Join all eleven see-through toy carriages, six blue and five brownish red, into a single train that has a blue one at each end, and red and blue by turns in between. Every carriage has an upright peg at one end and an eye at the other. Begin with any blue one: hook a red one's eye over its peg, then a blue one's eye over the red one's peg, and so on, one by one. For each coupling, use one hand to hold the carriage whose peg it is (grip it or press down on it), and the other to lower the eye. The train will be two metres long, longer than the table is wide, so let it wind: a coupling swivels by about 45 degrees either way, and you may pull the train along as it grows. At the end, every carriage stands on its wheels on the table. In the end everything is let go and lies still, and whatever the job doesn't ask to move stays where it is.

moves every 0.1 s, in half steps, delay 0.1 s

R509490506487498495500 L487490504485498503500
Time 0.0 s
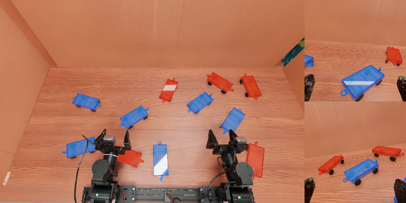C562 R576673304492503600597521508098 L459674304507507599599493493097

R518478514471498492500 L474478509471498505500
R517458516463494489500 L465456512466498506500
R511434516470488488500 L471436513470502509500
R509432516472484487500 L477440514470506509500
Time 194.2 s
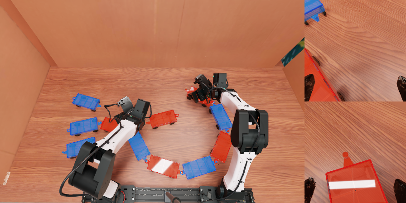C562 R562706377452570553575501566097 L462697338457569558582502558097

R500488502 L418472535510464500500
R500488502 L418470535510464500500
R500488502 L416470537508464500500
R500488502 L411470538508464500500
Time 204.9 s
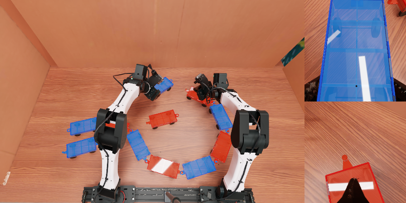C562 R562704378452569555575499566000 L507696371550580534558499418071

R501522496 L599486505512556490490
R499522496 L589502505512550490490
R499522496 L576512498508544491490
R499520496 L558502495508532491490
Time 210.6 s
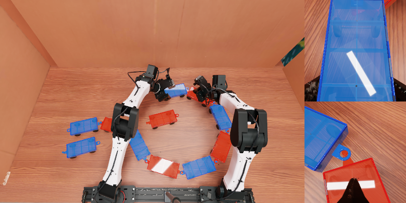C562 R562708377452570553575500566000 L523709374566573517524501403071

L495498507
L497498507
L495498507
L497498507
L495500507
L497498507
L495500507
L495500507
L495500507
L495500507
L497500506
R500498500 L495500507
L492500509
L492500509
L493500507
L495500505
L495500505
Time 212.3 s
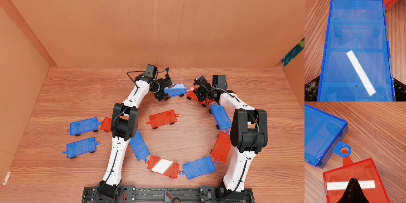C562 R562708377452570553575500566000 L523708375566573518524502403071

L495500505
L495500505
L495500505
L495502503
L495502505
L495502503
L495500503
L495502503
L495502503
L495502503
L495502503
L495502503
L495502503
L495502503
L495502503
L495502503
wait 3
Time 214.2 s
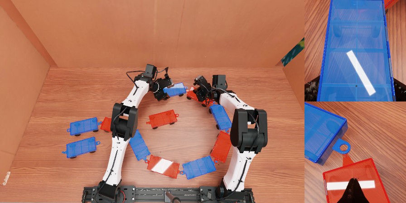C562 R562708377452570553575500566000 L522709375566573518525502403071

hold
L516500493500502500490
L527500487500506500490
L532500482500506500490
L527500485
L519502487
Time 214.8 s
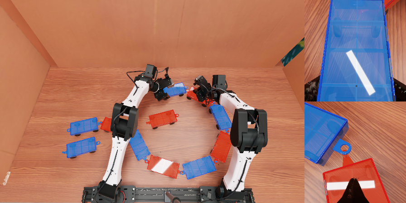C562 R562708377452570554575500566000 L523709375566573519524503403071

L508502491
L499502496498500502490
L494502497
L494502499498498502490
L489502502
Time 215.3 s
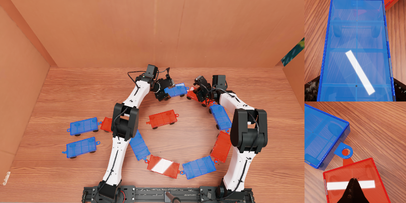C562 R562708377452570553575501566000 L523709375566573518523503403071

L491502502
L492500500
L496500499
hold
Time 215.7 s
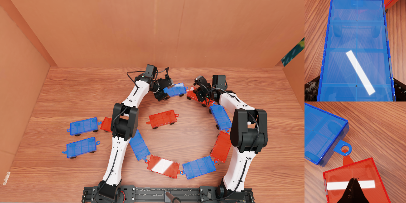C562 R562708377452570553575501566000 L522709375566573518524502403071

hold
R502514490494502499500 L498500498
R506532481488502498500 L496502497498498502490
R505532483488502498500 L495526493493498503490
R505530483488502498500 L494544491489498504490
R503530482488502498500 L494558489487498506490
R503530482488502498500 L494546489489498504490
R503530482488502498500 L497518495
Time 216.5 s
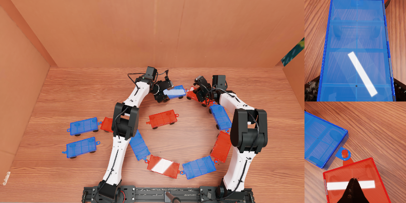C562 R562708377452570553575501566000 L522714375566574516524499403071

R505530483488502498500 L498512498498498502490
R505530483488502498500 L500506500
R505528487491502496500 L500500500502500500490
R503528486491502496500
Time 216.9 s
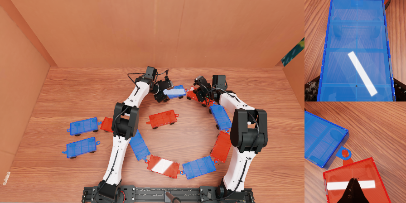C562 R562708377452570553575501566000 L522714375566574516524500403071

R505528487491502496500
R506520491494502499500
R505516493
R503512494496502499500
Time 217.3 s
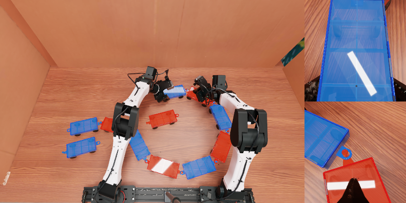C562 R562708377452570553575501566000 L522714375566573517524500403071

R501508496498500500500
R500502498500500500500
R500498500
L499500496
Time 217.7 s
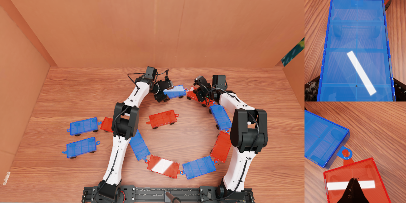C562 R562708377452570553575501566000 L522714375566573517524501403071

L499500496
L499500496
hold
L499500496
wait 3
R501516492494500499500 L498500498498498502528
R503532482488502498500 L498500498498498502528
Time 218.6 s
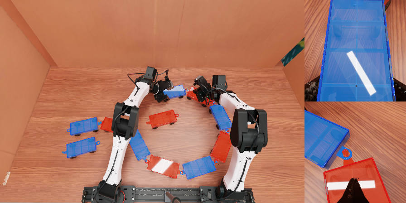C562 R562708377452570553575501566000 L522714375566573517524501403075

R503530486491502496500 L500498500500500502517
R505528487491502496500 L501492506
R505520493494502497500 L504464513506500499500
R504512499498502498500 L504438519509498498500
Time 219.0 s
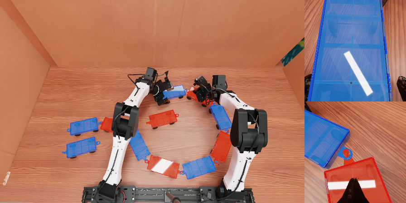C562 R562708377452570553575501566000 L522716373565574514524497403097

R504504503502500498500 L507410526513498496500
R501498504504500499500 L508390532519500496500
R501498504 L508376524517500497500
L506368513515498497500
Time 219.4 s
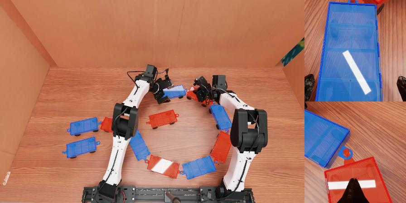C562 R562708377452570553575501566000 L522709373565575513524496403097

L506376511517498497500
R502470502 L507408485514498503500
R502438502 L507436461511496508500
R501410504 L505460440506494513500
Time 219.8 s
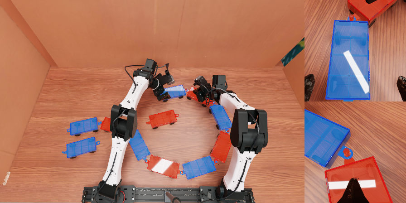C562 R562708374452572550575504566000 L520697370564576515525498403097

R500404520510500500500 L511472453504496513500
R474406532522498502500 L512480449504496513500
R446422528525498507500 L507486442503494515500
R425438522522496510500 L503484431501492516500
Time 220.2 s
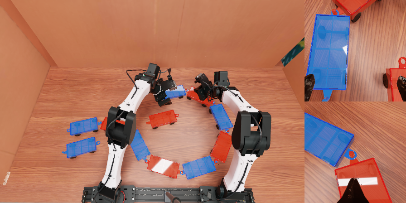C562 R560699376451569553574501567000 L521698358557581513526496404097

R409458509516494511500 L508472436505492517500
R410472503514496513500 L509470441505492515500
R410478501513496515500 L507472442505492515500
R435480500508500512500 L505476464506492511500
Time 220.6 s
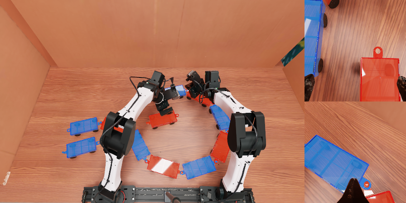C562 R545696378445561556571499571000 L522698345549586511528496404097

R435486502508500512500 L504486468508494510500
R436490506510500512500 L504494470508494510500
R434498504508500510500 L504498466504494511500
R443508499502500509500 L509492475507494507500
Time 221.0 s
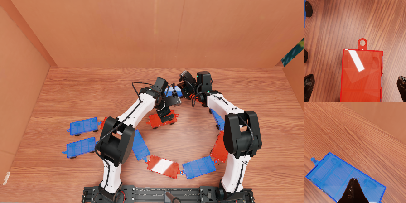C562 R535694378440555559569498572000 L521699338544589511530497405097

R469528502499504504500 L509494496508496501500
R487542504496508501500 L509496508509500498500
R497554504494510501500 L508498514509502496500
R497558504492510499500 L508500514507502495500
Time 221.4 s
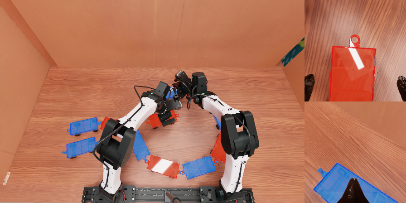C562 R530694378439551561570498572000 L522702335543590512531498405097

R497554504492508499500 L508502512507504495500
R495548503494508499500 L512502510505504495500
R495544503496508499500 L513504509505506495500
R496546501494506499500 L513506509503506494500
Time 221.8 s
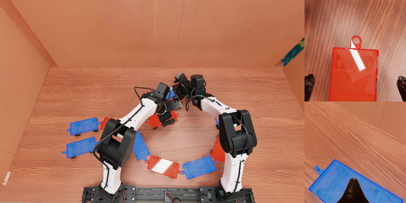C562 R530698379441552562572499570000 L523703336544589514531500405097

R496542501494506499500 L511506508503506494500
R498536502496504499500 L511504508503506494500
R498530502 L509504506501506496500
R496528501 L507504505
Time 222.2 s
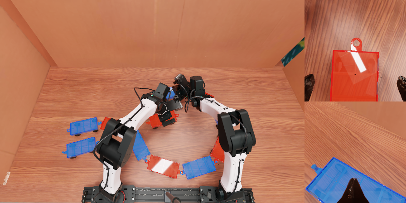C562 R530700379441552562572499569000 L523703336545588514530500404097

R496528501 L507502507
R496528501 L507504507
R496528501 L506504509
R496528501 L506504509
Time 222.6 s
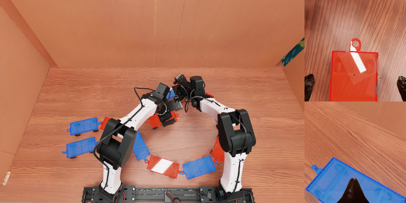C562 R530700379441552562572499569000 L523703336545588513529500404097

R498524502 L506504509
R498512502 L504504509
R500502502 L506504509
L506504509
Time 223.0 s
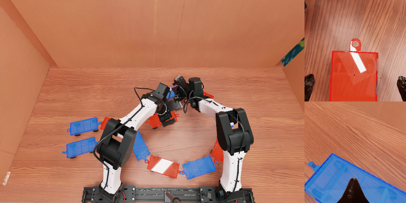C562 R529703379442554562573500568000 L523703336545588513529500404097

L506504509
L506504509
L505522507
L503534507
L499540504
L494542497
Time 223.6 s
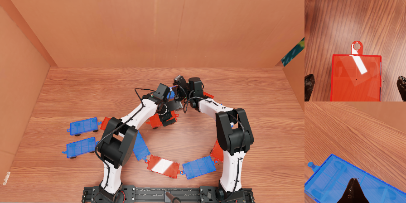C562 R529703379442553562573500568000 L524706337546587514528501404097

L494538497
L496530499
L496528499
L496526499500502500500
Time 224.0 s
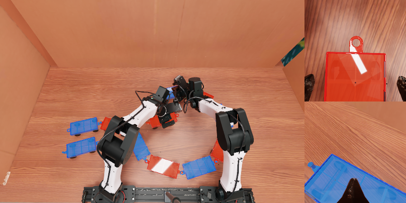C562 R529703379442553562573500568000 L524710336546588514528500404097

L496528497
L496528497
L496522499
L498516500
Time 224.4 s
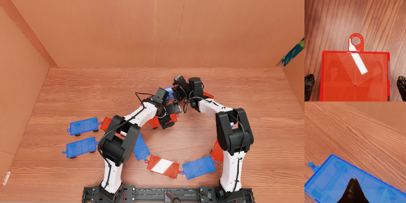C562 R529703379442553562573500568000 L524713336546588514527501404097

L498510500
L498508502
L498508500
L498508502
L498508502
L498508502
L500508502
L500508502
L500508500
L500506500
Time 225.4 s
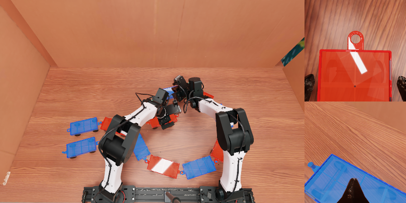C562 R529703379442553562573500568000 L523714336546588513527500404097

L498506500
L498506500
L500506500
L500504500
L500504500
L500504502
L500504500
L500504500
L500504502
L500504502500500500462
L500504502500500500462
L500504500500500500482
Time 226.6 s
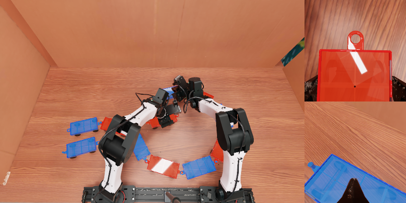C562 R529703379442553562573500568000 L523714336546588513527500404074

L500504500500500500489
L500504500500500500489
L500504500500500500489
R500504500 L498474502
R500508500 L495444503
R500512500 L497420506
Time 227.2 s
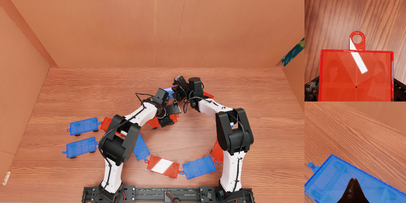C562 R529703379442553562573500568000 L522714334545589510527498404071

R500512498 L488402530509494498490
R500510498 L481384555515490495490
R500506498 L475376568518486493490
R500506498 L463388574519484496490
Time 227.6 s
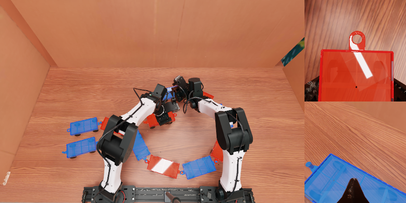C562 R529704379442553562573500568000 L519708336543590508530494405071

R500506498 L457404575517482497490
R500506498 L458418569517482497490
R501508496 L454442573515480499490
R500508498 L448466571510480502490
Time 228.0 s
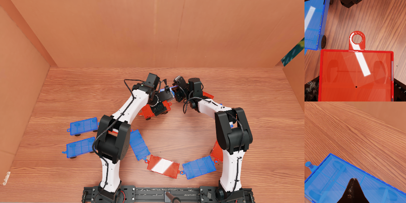C562 R529704379442553562573500568000 L512697346543589516538498408071

R501510496 L446482571507478503490
R501512496 L445508565505478505490
R501510496 L451520556503480507490
R501510494 L459518553505482505490
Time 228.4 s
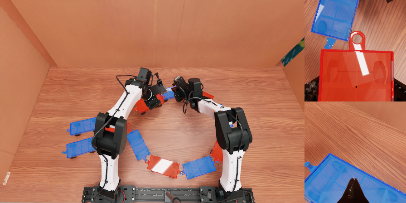C562 R529705379442553562573500568000 L502699356540589521547499412071

R501510494 L468510551507484503490
R501510494 L482506541508490501490
R501514494 L492504533508496500490
R501514494 L497506526507498497490
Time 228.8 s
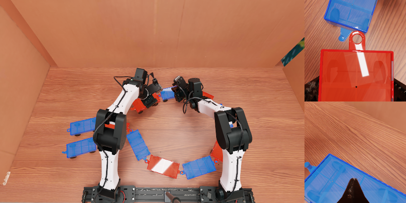C562 R529705380442552563573499568000 L499703360539589523551500414071

R501514494 L500504522507500497490
R501512494 L499506516
R501510494 L502508513503502496490
R501510494 L502512509503504496490
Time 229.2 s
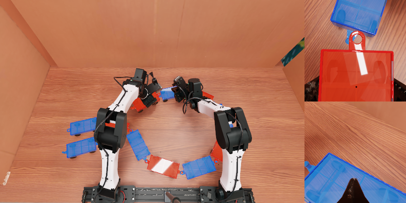C562 R529706380442552562573499568000 L498705363540588526551502414071

R501512494 L502514509503504496490
R501510494 L501510504
R501508494 L500506500
R503504496
